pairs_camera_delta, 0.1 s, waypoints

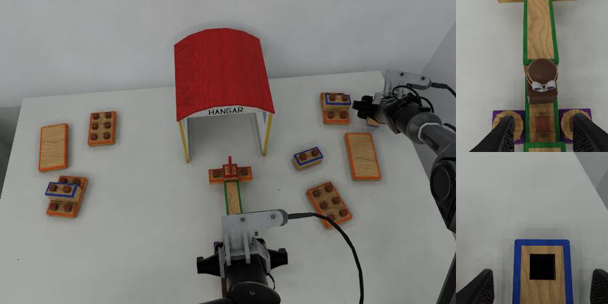R 380 -105 910, 17 -15 97, 96 23 -13, 60. L 19 167 645, -5 -14 99, 99 -9 4, 37. Camera 772, 0 -51 -86

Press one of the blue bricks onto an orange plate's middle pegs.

R: position x=+0 y=+0 z=+0 rotation rx=-0.1 ry=+0.1 rz=+0.1 grip=-41 | L: position x=-1 y=+0 z=+0 rotation rx=+0.1 ry=+0.1 rz=+0.1 grip=+1
